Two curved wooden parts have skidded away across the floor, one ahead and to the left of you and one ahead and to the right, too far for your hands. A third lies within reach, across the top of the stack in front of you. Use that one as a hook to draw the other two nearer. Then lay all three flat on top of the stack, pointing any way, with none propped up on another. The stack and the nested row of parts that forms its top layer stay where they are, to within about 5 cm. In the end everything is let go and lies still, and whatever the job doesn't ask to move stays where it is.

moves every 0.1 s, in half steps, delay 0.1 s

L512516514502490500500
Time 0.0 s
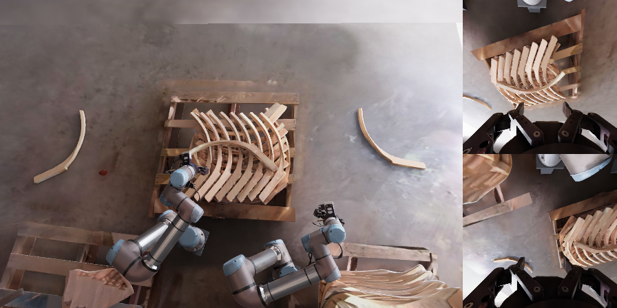C572 R619936304514589542407497537087 L446928370518586547406501533087

L523532527502482500500
L544558551506466499500
L558580568506456500500
L578602588508442500500
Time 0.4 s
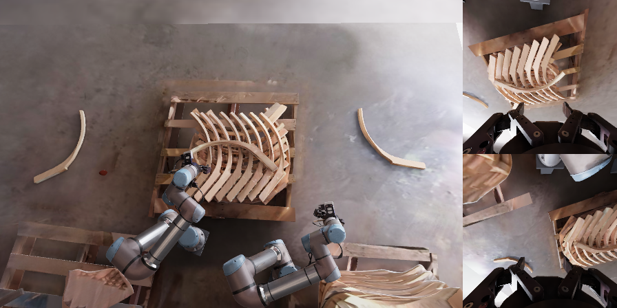C572 R619936304514589542407497537087 L449932374513586550403501525087

L589620599511432501500
L600632609513426501500
L605638614513422503500
L609642615513420503500
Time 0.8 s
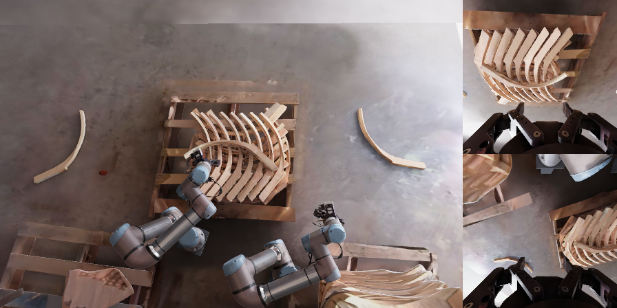C572 R619936304514589542407497537087 L460947386498584554400500496087

L611644614513420503500
L611644614514420505500
L613642614514420505500
L615642613514420507500
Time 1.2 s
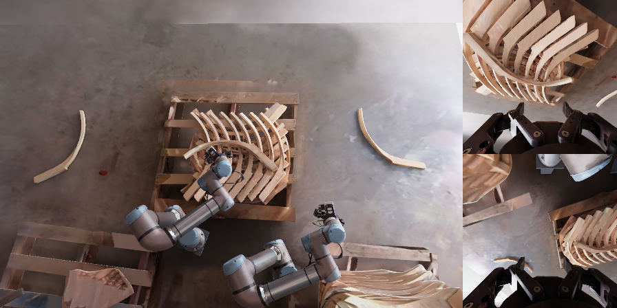C572 R619936304514589542407497537087 L473964400478581554407499463087

L615644613512420507500
L617646613512420507500
L617646611512420507500
L616646609511420510500
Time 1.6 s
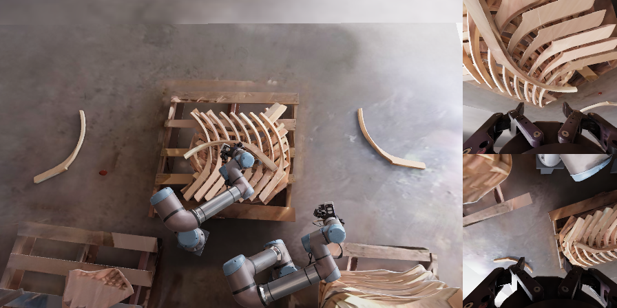C572 R619936304514589542407497537087 L487981413458578547424499435087

L616646607511420510500
L607636599509426510500
L599626590506430509500
L583606576506442509500
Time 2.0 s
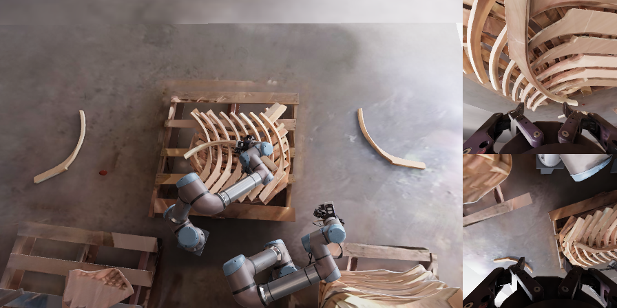C572 R619936304514589542407497537087 L501997426442574534449499414087

L570588563504452507500
L546562542503466505500
L529540526503478503500
L514522515500488502500
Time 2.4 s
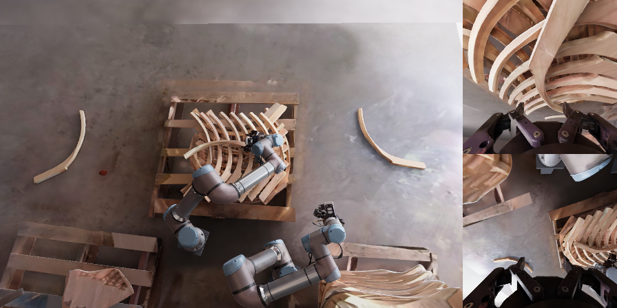C572 R619936304514589542407497537087 L508999433435572524466500406087

L506512507
L503506503
hold
hold
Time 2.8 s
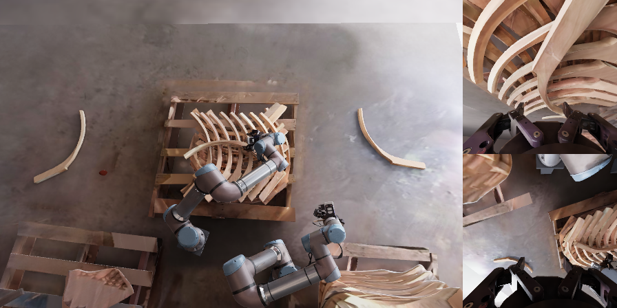C572 R619936304514589542407497537087 L509999433434572522468499405087

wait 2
L491522504
L481542507
L476576510501498498500
L469602510
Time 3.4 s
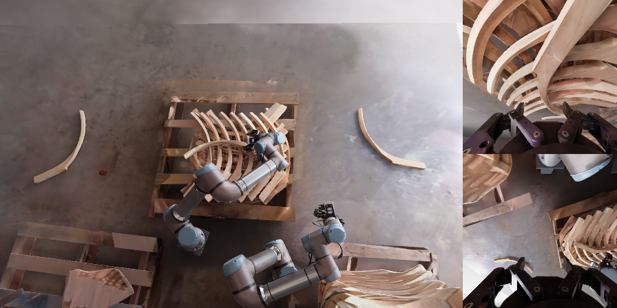C572 R619936304514589542407497537087 L508999434434572522468500405087

L475610508
L483610504
L490596502500500500492
L494582501500500500492
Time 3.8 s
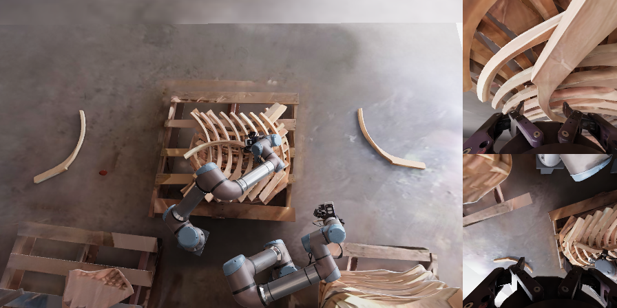C572 R619936304514589542407497537087 L506999435434572522469500405087

L496558501500500502460
L498536500500500502460
L500520498500500502460
L500508498500500500460
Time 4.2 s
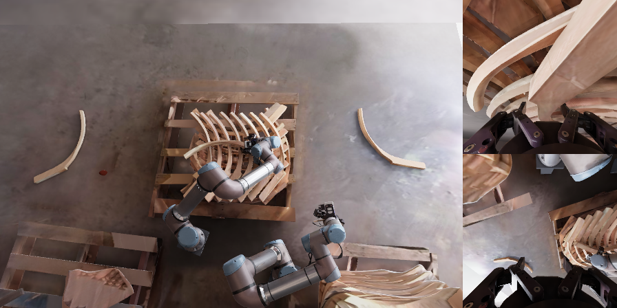C572 R619936304514589542407497537087 L505999435434572522469500405072

L501502498500500500460
L501500498500502500460
L502500500500502500460
L502500500500502500460
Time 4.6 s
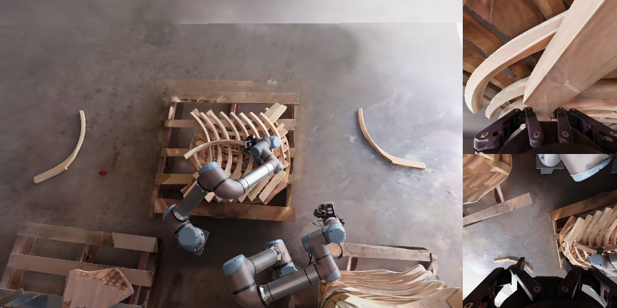C572 R619936304514589542407497537087 L505999435434572521469500405039

L502498500500502500461
L502498500500500500461
L502498500500500500461
L502472500
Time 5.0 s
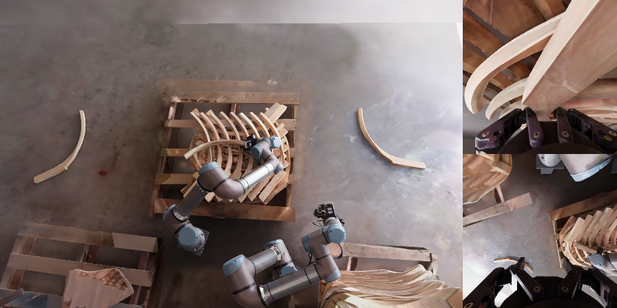C572 R619936304514589542407497537087 L505999435434572522469500405039

L502448500
L488418501
L474390504
L425392513505500495490
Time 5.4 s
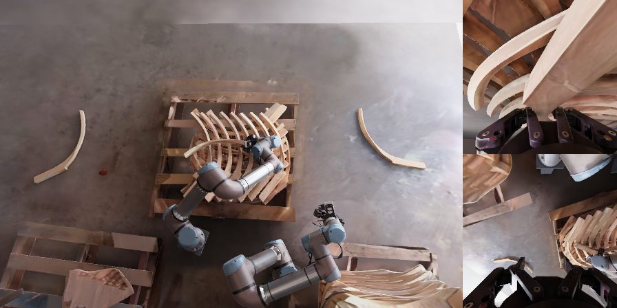C572 R619936304514589542407497537087 L504999435434572521469500405038

L379404520509498494490
L337424525512498491490
L309440528514498490490
L293448530514498488490
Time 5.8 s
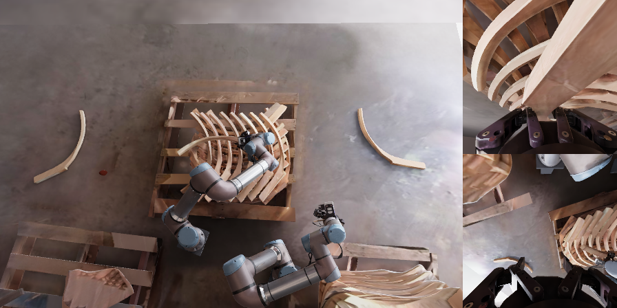C572 R619936304514589542407497537087 L490999437436573523470504405038

L283454530514496488490
L279460531514496488490
L276464530514496490490
L276470530514496490490
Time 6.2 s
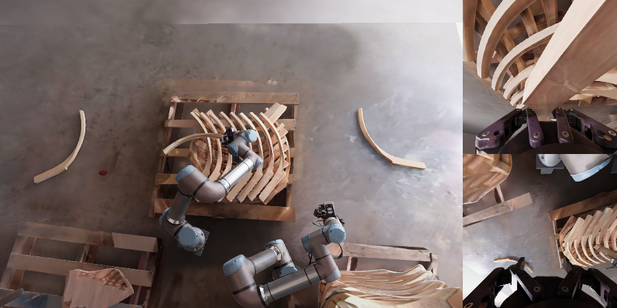C572 R619936304514589542407497537087 L465999441439575526472510405038

L275474530514498490490
L275480530514498490490
L275484530512498491490
L275488530513498493490
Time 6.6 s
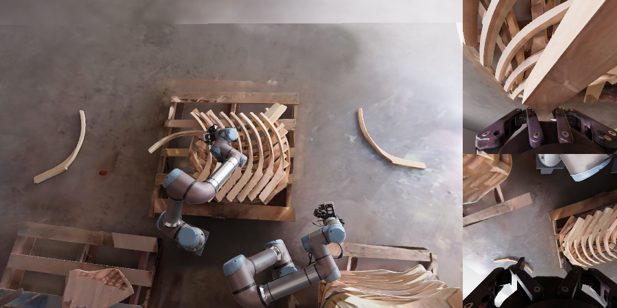C572 R619936304514589542407497537087 L438999445442576529474516405038

L273494531513498493490
L275500530511498493490
L275504530511498493490
L275508530511498493490
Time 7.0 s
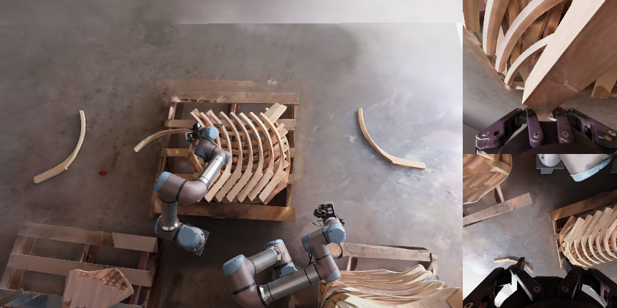C572 R619936304514589542407497537087 L411999449444577532476522406038

L275514530509498494490
L274516528511498493490
L274516528511498493490
L275514530511498493490
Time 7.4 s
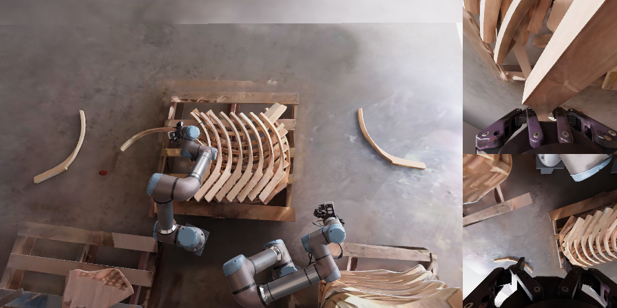C572 R619936304514589542407497537087 L384999453446577534477526406038

L274512528511496493490
L274510526513496493490
L273508522513496493490
L272504520515496492490
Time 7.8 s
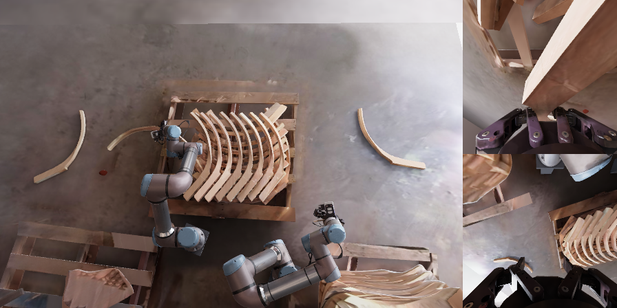C572 R619936304514589542407497537087 L357999457448577537480531407038

L272502518516496490490
L273500514518496489490
L272496512518496489490
L271494508520496489490
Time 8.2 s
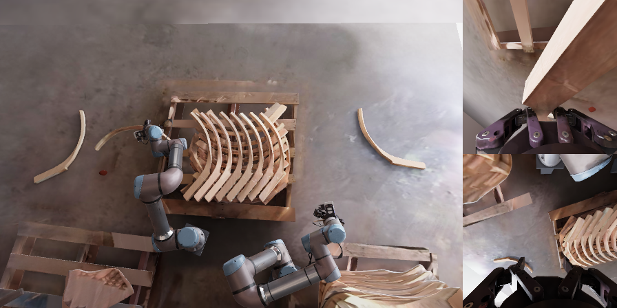C572 R619936304514589542407497537087 L330999459451577541483538409038

L271492506520496489490
L272488504522496488490
L271486500521496486490
L272482498523494486490
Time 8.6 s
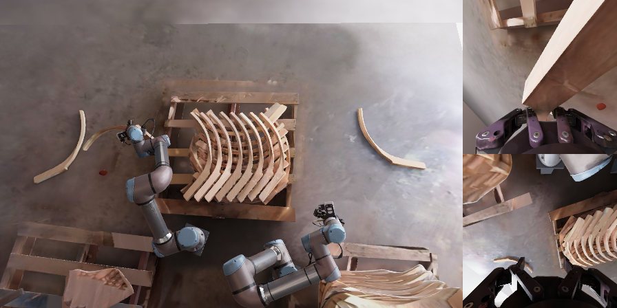C572 R619936304514589542407497537087 L303999460455576546487546412038

L272482494523494486490
L273480491525494485490
L274478489525494485490
L290476487525494485490
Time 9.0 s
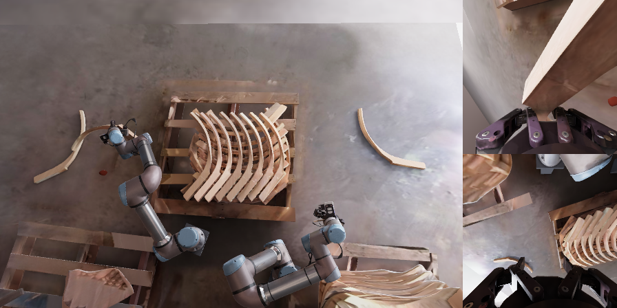C572 R619936304514589542407497537087 L275999459458574552493555417038

L304476485523494486490
L338478487520496489490
L365480489516496490490
L407486492513498493490
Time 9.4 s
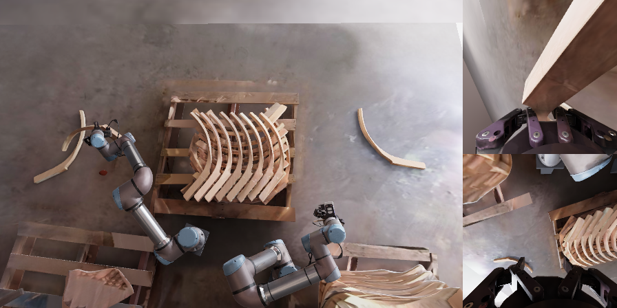C572 R619936304514589542407497537087 L253999458461572558498562422038

L443490494507498496490
L468492498
L485494498
L494496500
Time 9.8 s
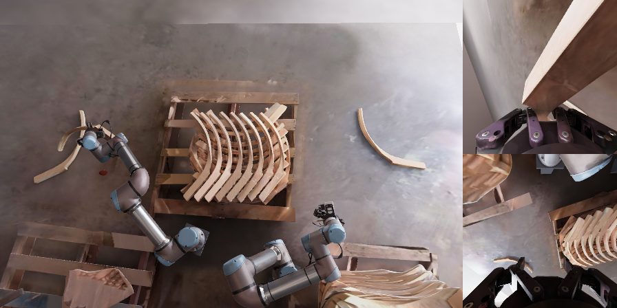C572 R619936304514589542407497537087 L246999457462571560500565424038

L496496501
L498496500
L498496500
L498518500498500500490
L498538499496502501490
L498564499493502504490
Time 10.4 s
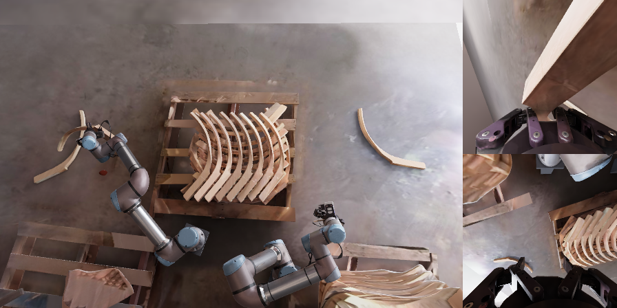C572 R619936304514589542407497537087 L246999457462571560500564424038

L498580499491502504490
L498588499489502505490
L500592498489502505490
L502580501490502502490
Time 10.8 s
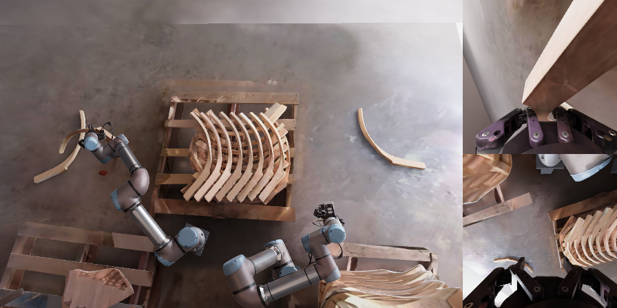C572 R619936304514589542407497537087 L246999457462573557499561421038

L503566503492500502490
L507540511493496498490
L510518514495494495490
L513500519494488491490
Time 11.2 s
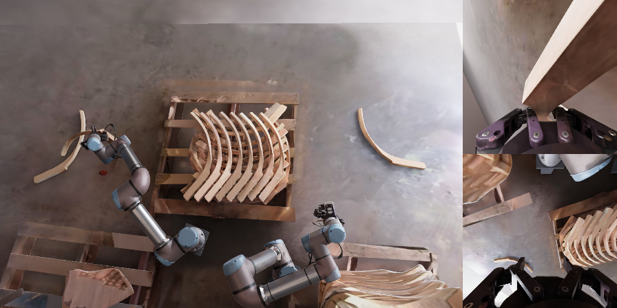C572 R619936304514589542407497537087 L246999457462575554499558419038

L515488525493486489490
L521482526493482487490
L525482525490482486490
L534484518490480484490
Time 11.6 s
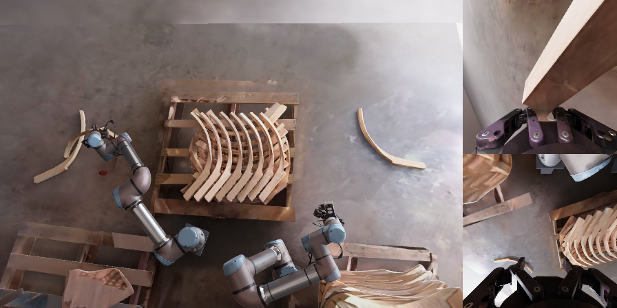C572 R619936304514589542407497537087 L248999460462578549507556417038

L542488512490480484490
L549488504490480484490
L554480501490480484490
L570480484492482485490
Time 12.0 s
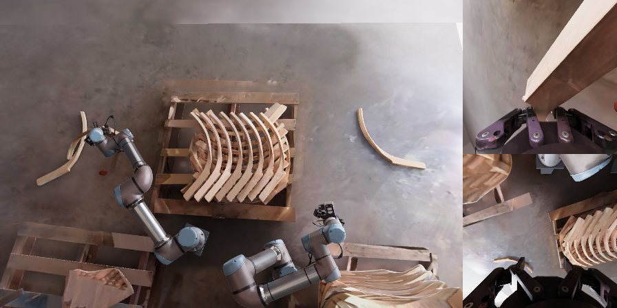C572 R619936304514589542407497537087 L254999461464584542519550416039

L587488468493486487490
L608492446496490491490
L625492429497494497490
L636492418
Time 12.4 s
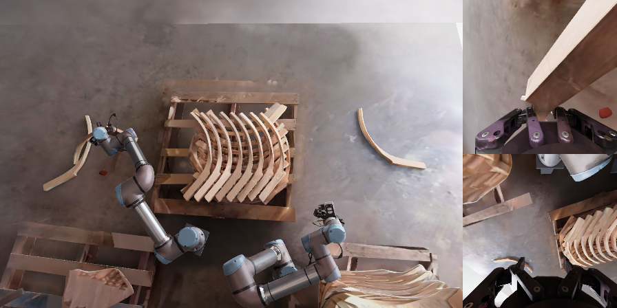C572 R619936304514589542407497537087 L263999457466586538525547416040

L643492412
L646492408
L647492405
L649492405
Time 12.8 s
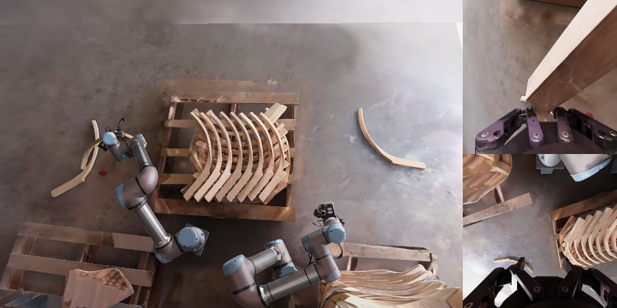C572 R619936304514589542407497537087 L280999446466586537526547415040

L649492405
L649492405
L647492405
L637492412
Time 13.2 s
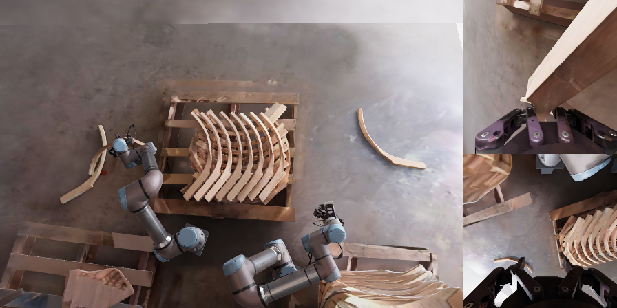C572 R619936304514589542407497537087 L298999435466586537526547415040

L624492419
L601492435
L581494446
L555494465
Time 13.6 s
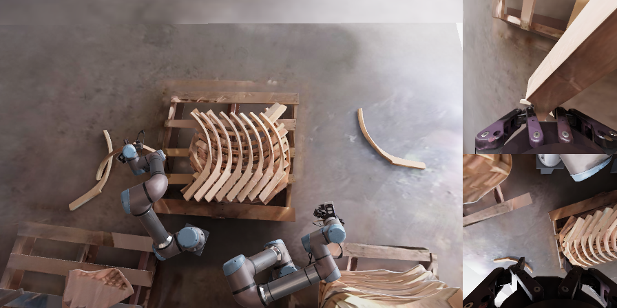C572 R619936304514589542407497537087 L312999426466586537526547415040

L533494477
L520494489
L509494494
L505494497
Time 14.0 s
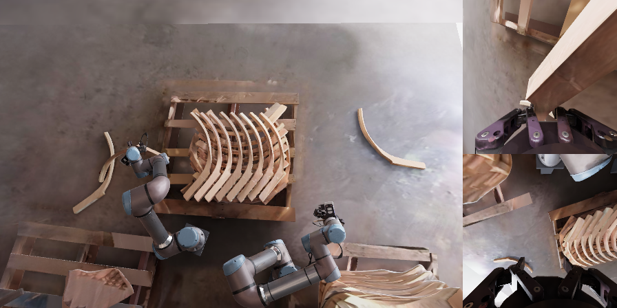C572 R619936304514589542407497537087 L316999423466586537526547415040

L504494499
L502494500
L502494500
L489472507
L479450514
L463414526
L451384535
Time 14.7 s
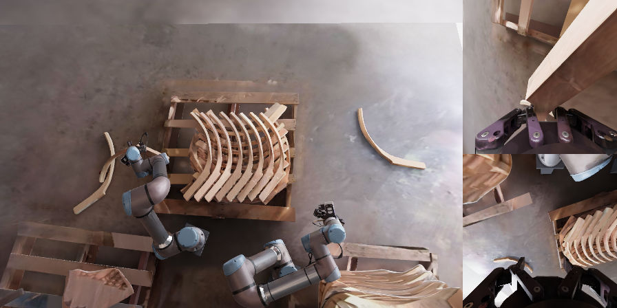C572 R619936304514589542407497537087 L315999424465586537526547415040

L473366542499504502490
L498358542497508503490
L562376534493514506490
L616398528490520511490
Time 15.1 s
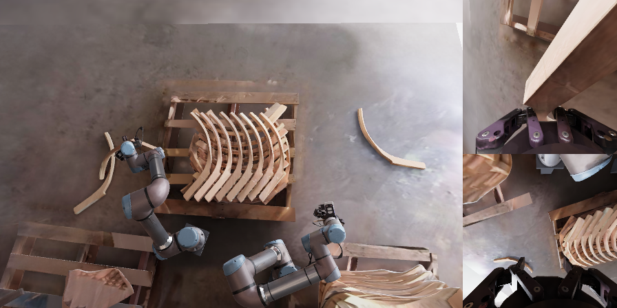C572 R619936304514589542407497537087 L313999429466586537524546415039

L666424520489524513490
L697444512487526514490
L716460505485528514490
L723468500485528514490
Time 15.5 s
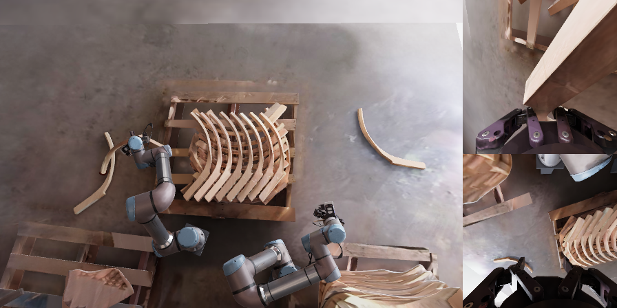C572 R619936304514589542407497537087 L333997431465586536513543411039

L727474494485528516490
L729480492485530516490
L730484487486530518490
L731488483488530517490
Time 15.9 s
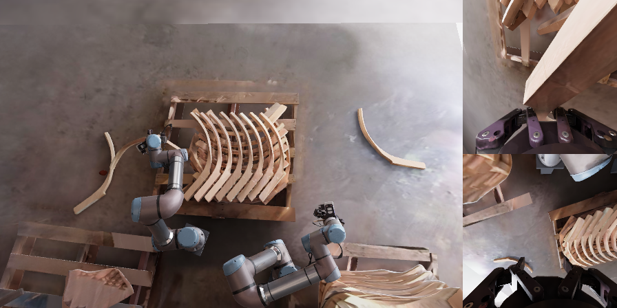C572 R619936304514589542407497537087 L361994431464586535500537407039

L730492479488530519490
L731496475488528519490
L730500471488528519490
L729504467491528521490
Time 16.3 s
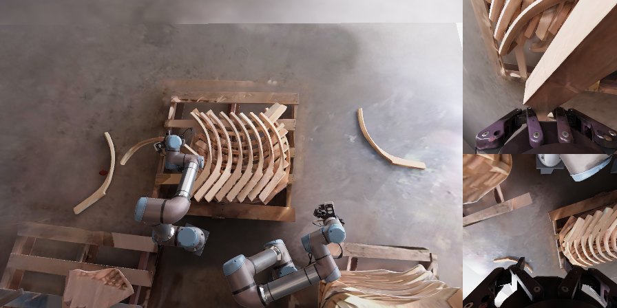C572 R619936304514589542407497537087 L389993429461585535485532406039

L728504465491530521490
L728506465491530521490
L728506463491530521490
L728508463491530521490
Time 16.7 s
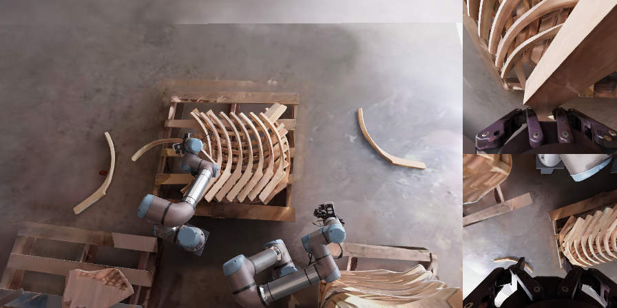C572 R619936304514589542407497537087 L416994425459583536472526408039

L728510463491530521490
L727512461491530521490
L727514461491530521490
L728520457491530521490
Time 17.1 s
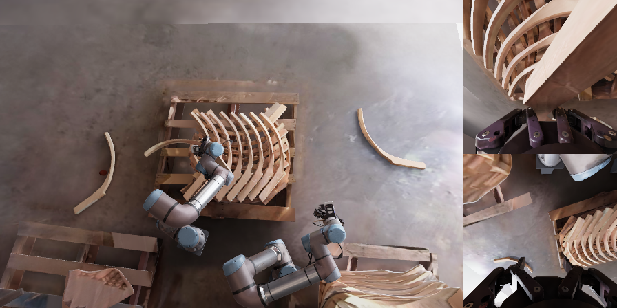C572 R619936304514589542407497537087 L444995420456581538458520411039

L727524453493530522490
L726528449493530522490
L723534446495530522490
L723538442495530522490
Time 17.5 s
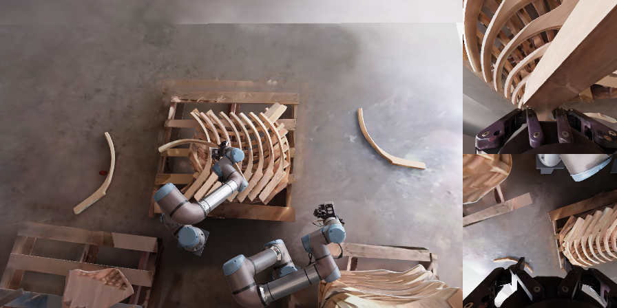C572 R619936304514589542407497537087 L471998415454579541446513417039

L722542440498530523490
L722546438498530523490
L706562442497528521490
L691580446497526521490
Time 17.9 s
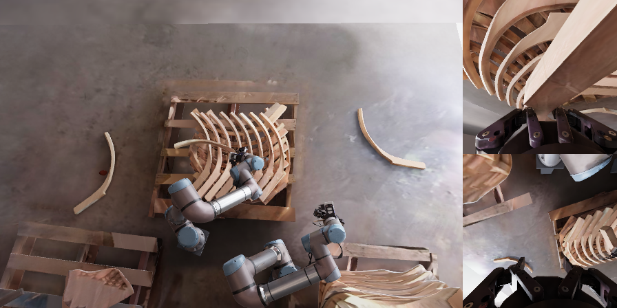C572 R619936304514589542407497537087 L497999408453575546436506424039

L650600456498520517490
L613614467499516513490
L573614478500510508490
L544608487499506504490
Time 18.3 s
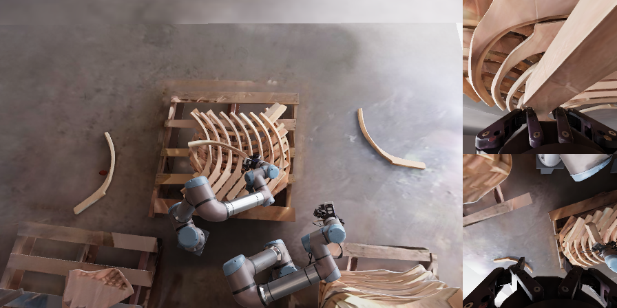C572 R619936304514589542407497537087 L514999403452572549429501429039

L525588494
L512572497
L504554499
L501542498
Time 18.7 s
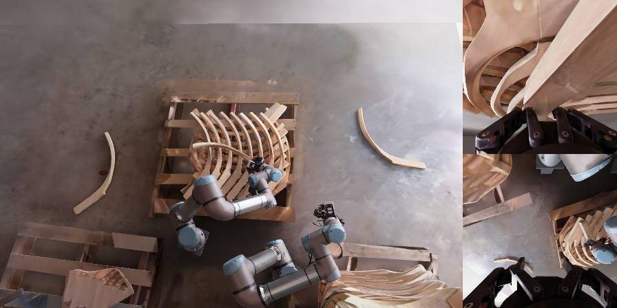C572 R619936304514589542407497537087 L517999402452572550429500430039

L500528498
L500518498
L500512498
L500508500
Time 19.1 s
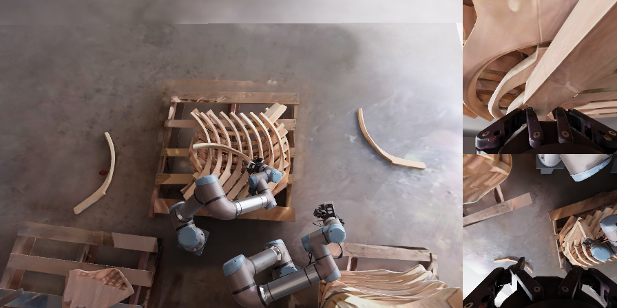C572 R619936304514589542407497537087 L518999402452572550428500430039

L500506500
hold
hold
hold
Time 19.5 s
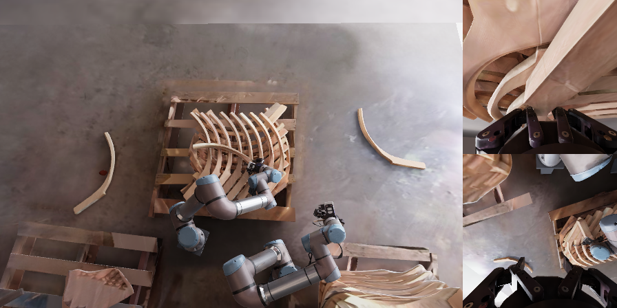C572 R619936304514589542407497537087 L518999402452572550428500430039

hold
hold
L500498500500500500527
L500496500500500500527
L500496500500500500527
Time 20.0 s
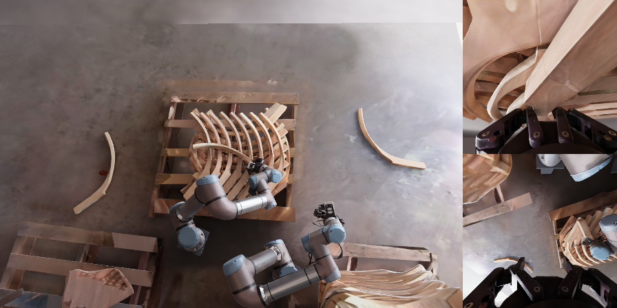C572 R619936304514589542407497537087 L517999402451572550428500430038

L500494500502500500527
R486512518502494500500 L500468500502500500526
R472524536504488499500 L500444500502500500512
R448546565506480499500 L492410502500502498500
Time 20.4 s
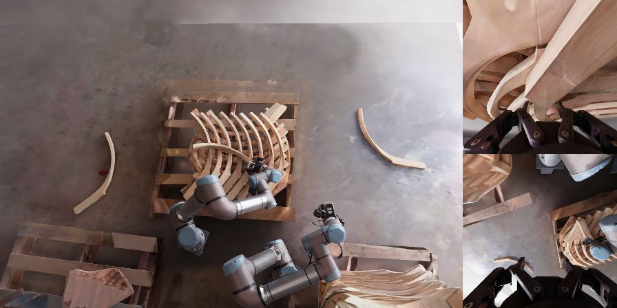C572 R618936305514589543407497536087 L517999402451572550428500430065

R428564590508472498500 L484386502
R405580615510464498500 L444392506497508497500
R389594631510458498500 L402406510492514494500
R377602642512454497500 L355440514490520492508
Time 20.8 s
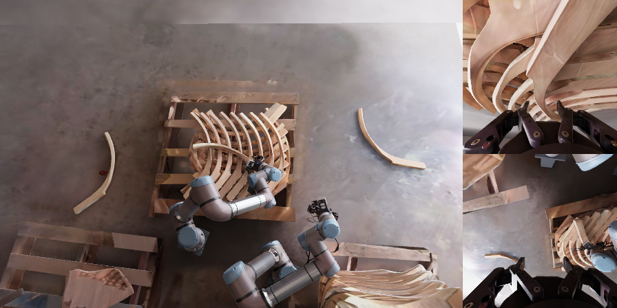C572 R609944317509588547403497524087 L514999402453573550427500432065

R368606647512452497500 L321470516487524489508
R362608648512452499500 L298490518485528489513
R358608649512452499500 L286502517484528487513
R354608648513452501500 L279508516484530487513
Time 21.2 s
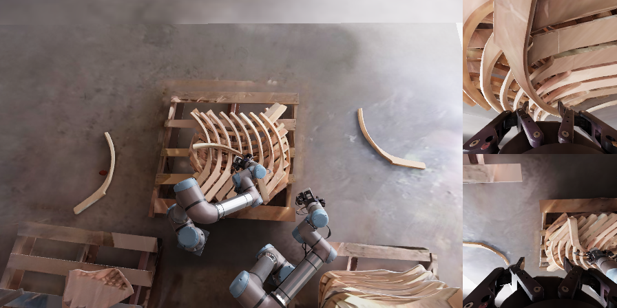C572 R594957335500585552400497504087 L492999405461578550420499440073

R351608647513452501500 L277512515484530487508
R351608645513452501500 L276514513483530490509
R348608643513452501500 L275514509483530490506
R348608640513452501500 L277514507483528492507
